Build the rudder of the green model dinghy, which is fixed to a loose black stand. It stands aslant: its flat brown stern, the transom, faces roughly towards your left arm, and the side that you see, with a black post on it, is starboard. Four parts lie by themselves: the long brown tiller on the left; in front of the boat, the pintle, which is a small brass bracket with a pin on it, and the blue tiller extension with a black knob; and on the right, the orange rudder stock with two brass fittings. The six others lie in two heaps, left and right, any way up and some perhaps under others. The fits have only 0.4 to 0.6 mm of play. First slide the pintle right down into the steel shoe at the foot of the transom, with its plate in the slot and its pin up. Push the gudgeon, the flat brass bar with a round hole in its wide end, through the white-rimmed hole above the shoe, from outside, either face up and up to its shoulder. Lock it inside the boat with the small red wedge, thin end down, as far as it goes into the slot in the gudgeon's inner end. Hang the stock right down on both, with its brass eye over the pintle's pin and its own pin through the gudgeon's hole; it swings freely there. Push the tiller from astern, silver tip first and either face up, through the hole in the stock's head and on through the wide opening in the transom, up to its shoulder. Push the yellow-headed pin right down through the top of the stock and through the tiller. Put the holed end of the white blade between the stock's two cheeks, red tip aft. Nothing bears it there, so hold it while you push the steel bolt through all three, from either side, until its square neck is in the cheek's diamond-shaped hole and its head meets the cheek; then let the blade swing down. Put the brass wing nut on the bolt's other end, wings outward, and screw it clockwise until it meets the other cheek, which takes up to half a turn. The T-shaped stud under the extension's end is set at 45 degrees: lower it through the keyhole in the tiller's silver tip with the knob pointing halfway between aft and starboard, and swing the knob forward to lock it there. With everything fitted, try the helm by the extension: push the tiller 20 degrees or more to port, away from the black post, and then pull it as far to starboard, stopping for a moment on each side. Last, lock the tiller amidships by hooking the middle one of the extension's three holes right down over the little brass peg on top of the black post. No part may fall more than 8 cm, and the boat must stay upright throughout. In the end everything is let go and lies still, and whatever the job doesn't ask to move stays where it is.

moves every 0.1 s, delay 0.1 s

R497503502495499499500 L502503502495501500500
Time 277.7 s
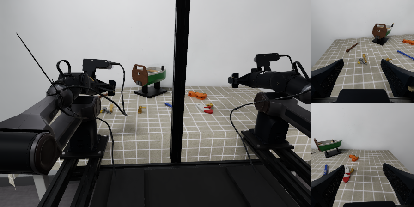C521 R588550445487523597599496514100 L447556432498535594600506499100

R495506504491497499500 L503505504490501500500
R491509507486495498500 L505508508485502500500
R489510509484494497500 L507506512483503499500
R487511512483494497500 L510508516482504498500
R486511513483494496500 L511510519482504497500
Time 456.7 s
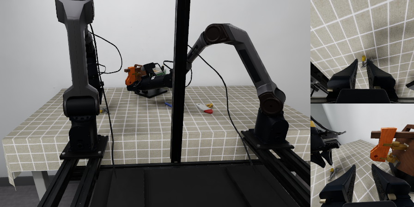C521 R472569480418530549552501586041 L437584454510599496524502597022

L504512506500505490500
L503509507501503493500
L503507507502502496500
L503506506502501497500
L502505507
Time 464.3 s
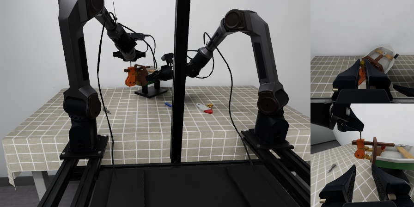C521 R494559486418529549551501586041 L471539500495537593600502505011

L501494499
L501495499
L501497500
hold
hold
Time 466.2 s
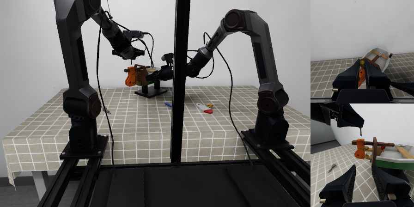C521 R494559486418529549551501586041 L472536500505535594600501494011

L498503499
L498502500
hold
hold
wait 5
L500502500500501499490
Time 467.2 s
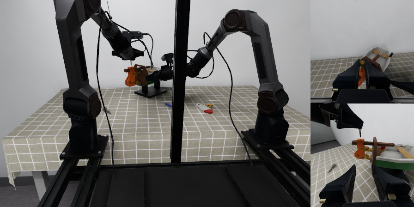C521 R494559486418529549551501586041 L471537500505536593600501495011

L500505499
L500506499
L501505500
L500503501
L499502501
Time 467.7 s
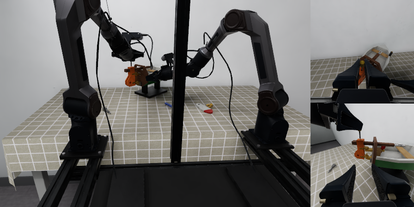C521 R494559486418529549551501586041 L472538499506536593600500493011

L499502501
L499502501
L500502501500500500490
L502503501
L502503500
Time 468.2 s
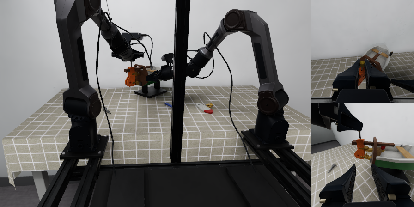C521 R494559486418529549551501586041 L472539499506536593600500493011

L502503499
L501502499
L501502499
L500501499
L499501499
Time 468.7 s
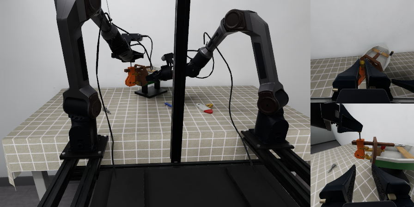C521 R494559486418529549551501586041 L471539499506536593600500494011

L500501500
L500501501
L502501501
L504502500
L504501499
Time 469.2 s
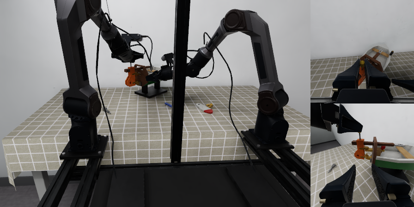C521 R494559486418529549551501586041 L471540499506536593600500494011

L502500499
L501502499
L500503500
L500503500
L500502500
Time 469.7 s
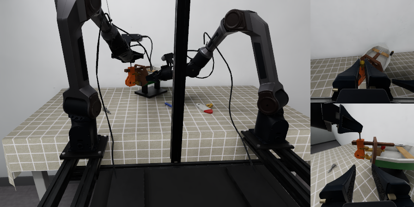C521 R494559486418529549551501586041 L471540499506535593600500494011

L501502499
hold
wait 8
L501502500500499500490
L502504499500497500490
L500505500500497500490
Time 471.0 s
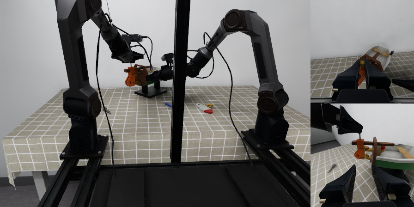C521 R494559486418529549551501586041 L471540499506535593600500494011

L498505500
L499505500
L501506499
L502508500
L501508501
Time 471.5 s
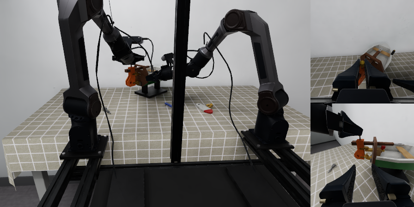C521 R494559486418529549551501586041 L471542499503535594600500496011

L499508501
L498507501
L499506500
L501506500
L501503500
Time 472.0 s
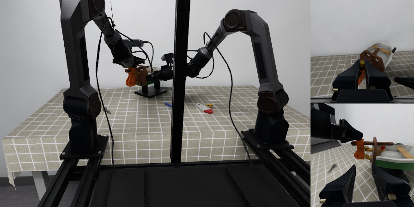C521 R494559486418529549551501586041 L472546499504536593600500496011

L501502500
L500502500
L500502500
L500502500
L500502500
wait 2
L500502500
hold
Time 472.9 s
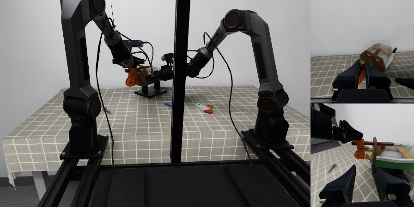C521 R494559486418529549551501586041 L471546499503535594600500497011

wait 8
R508504496498502496500 L500500500
R516507493496504492500 L500498500500499500490
R528512489493507486500 L501498500500495500490
R535517487490509483500 L501497500501492501490
R526515490492507487500 L501497500501493500490
R528516489492507486500 L501497500500491500490
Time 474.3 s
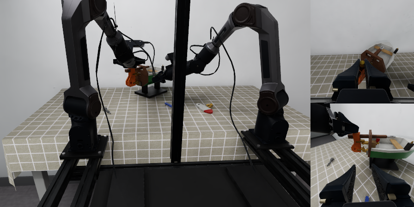C521 R503561483426543552557499582041 L472546499498535594600500502011

R532516487491508485500 L501498500500489500490
R527514488492507487500 L501497500500490500490
R529515488491507487500 L502497499500489500490
R533516487489508486500 L502498499500488500490
R528514488491507488500 L502497499500490500490
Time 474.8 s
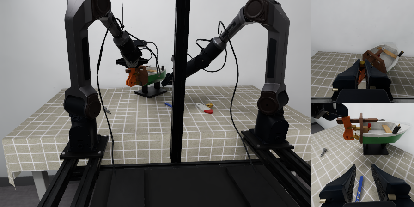C521 R515565479440560554565497576041 L472546498485535593599501515011

R531516486489508488500 L502498499500491499490
R534517484487508486500 L502498499500492500490
R528514487489506489500 L502498499500494500490
R531515486488507488500 L502498500500496500490
R535515485486508487500 L501498500
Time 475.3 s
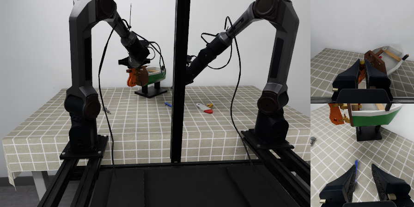C521 R527569475456575550572497569041 L472546498475534590596501526011

R528512488489507490500 L501498500
R530513487487507490524 L501498500500500499514
R533513486485509489524 L501498500500500499512
R538515483481511488512 L501498500500500500508
R538515482480511488500 L501495501
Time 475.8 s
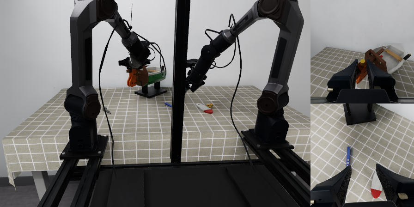C521 R539574470473588539579497561064 L472547498473536589596501528022

R536512483480511489500 L502493501
R533511484481511490500 L501493500
R523508488485507493500 L501493500
R519509489486506494500 L502490497
R517509490487506495500 L502488494
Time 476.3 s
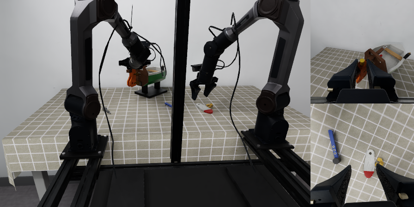C521 R553577465489597522587499549064 L473547497474536589596502527022

R516509490487506495500 L502487493
R514508490488505495500 L500488494
R511507491489504496500 L499489493
R509506492491503497500 L498489493
R508505493491503498500 L497489492
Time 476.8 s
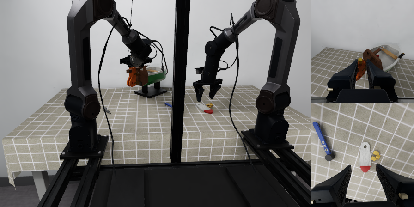C521 R558579463495599510591500542064 L475544495475536590597501526022

R508505492491502498500 L497490492
R508505492491502497500 L497490491
R506505493493502498500 L496492493
R503504495495501498500 L496495495
R501503496496500499500 L495497497
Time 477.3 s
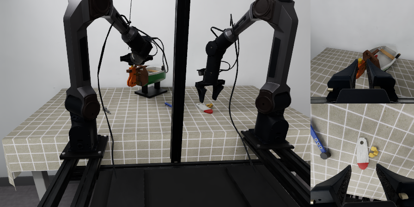C521 R561580462497600504592501539064 L475541493475536590597501526022

R501503496496500499500 L495497497
R500503496496500499500 L495497498
R500503496496500499500 L495497498
R500502496 L496498498
R500501498 L498498499
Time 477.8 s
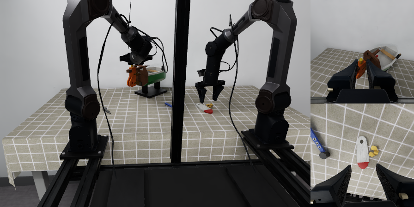C521 R561580461498600501592501538064 L475541492474535590596501527022

hold
hold
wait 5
R500507499501500499500
R499513499
R499518499502500499500
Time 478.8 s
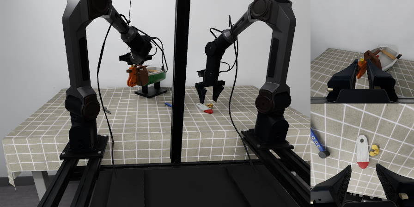C521 R561581461498600499592502538064 L474541492474535590596502527022

R499520499
R499518500503500499500
R499512501
R499510501
R499510501
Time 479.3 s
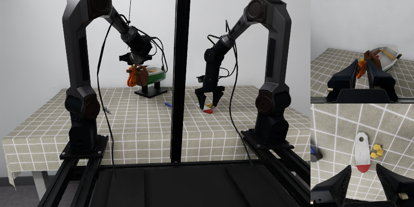C521 R562587460500600500593500537064 L474541492474535590596502527022

R499511500
R499510500
R499509500
R499509500
R499507500
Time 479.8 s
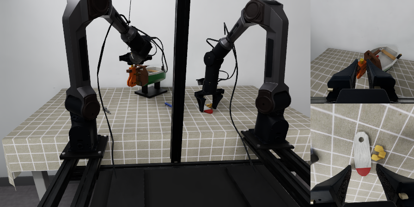C521 R561591460500600500593500537064 L474541492474535590596502527022

R499505500
R499503500
R499502500
hold
hold
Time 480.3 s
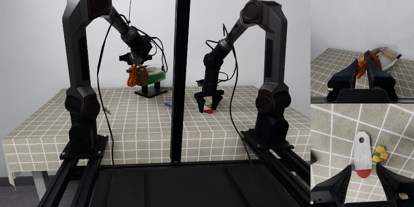C521 R561592460500600501593500537064 L474541492474535590596502527022

R500501500500500499460
R500501500500500499460
R501500500500500499460
R501501500500500500460
R501501500500500500460
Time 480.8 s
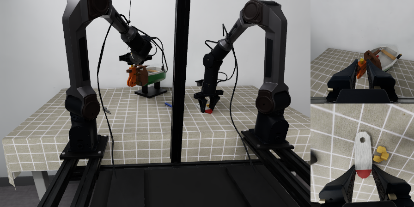C521 R561592460500600502593499538042 L474541492474535590596502527022

R501501500500500500460
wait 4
R500494499
R499488499500502500490
R498483496499508500490
R495479493500514501490
R493478490500520501490
R490479489500523501490
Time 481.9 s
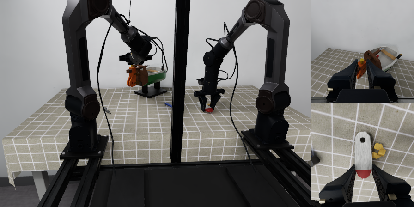C521 R561589459500600502596499529042 L474541492474535590596502527022

R490482488499524501490
R490484487499525501490
R490486487499525501490
R489487487500526502490
R490489486499526502490
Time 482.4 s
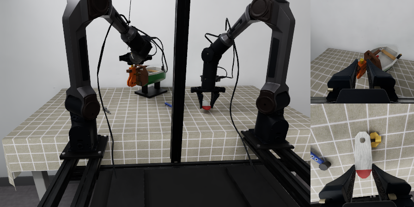C521 R558585455501600502600499496042 L474541492474535590596502527022

R490490485499526501490
R491492484498526501490
R491494484498526501490
R491496484499525501490
R491497484499525501490
